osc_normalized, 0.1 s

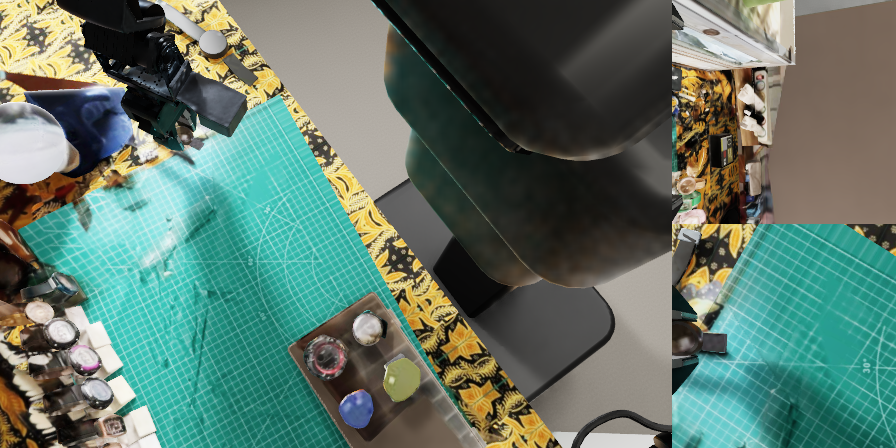R 182 -371 63, 0 1 -100, 89 46 0, 26. L 262 234 294, 96 -13 -23, -14 -99 -1, 107. Camera 227 83 830, -18 -26 -95, -82 58 0

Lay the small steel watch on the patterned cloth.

[0.007, -0.091, -0.008, 0.004, -0.001, -0.055, 1.00, 0.000, 0.000, 0.000, 0.000, 0.000, 0.000, -1.00]
